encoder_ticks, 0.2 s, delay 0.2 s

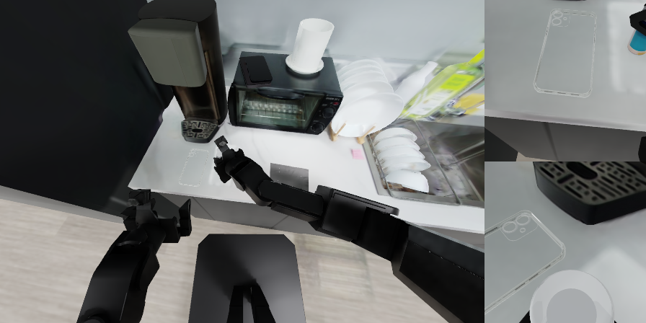R joints -25 12 73 -98 -26 -31 34, 493 108 55, 65 59 -49, 67 -74 0, 28. L joints -38 -27 -23 140 1 35 -41, 320 214 111, 82 0 -58, -1 -100 -1, 92. Torso joints 40. Base. Camera 217 26 510, 50 0 -87, 0 -100 0
1758,2190,2873,928,1756,1698,2435,28,1614,1743,1782,3643,2058,2442,1577,92,40,0,0,2048

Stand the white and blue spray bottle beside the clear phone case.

1766,2190,2873,934,1757,1699,2441,55,1614,1743,1782,3644,2058,2442,1577,92,40,0,0,2048
